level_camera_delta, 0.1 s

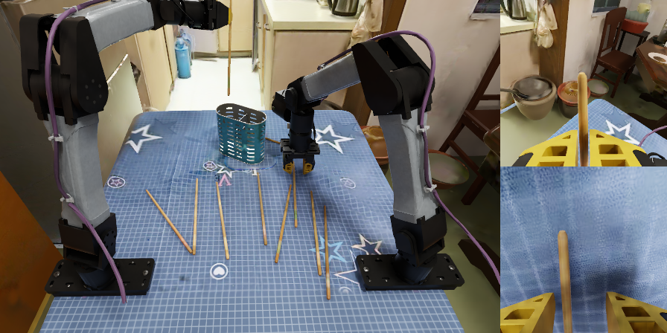R 137 568 646, 3 100 -4, 100 -3 -5, 30. L -57 203 816, 77 21 60, 63 -16 -76, 3. Camera 582, 0 65 76, 100 0 0

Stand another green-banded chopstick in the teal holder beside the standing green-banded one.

R500496501500500500497 L500499498501500500497
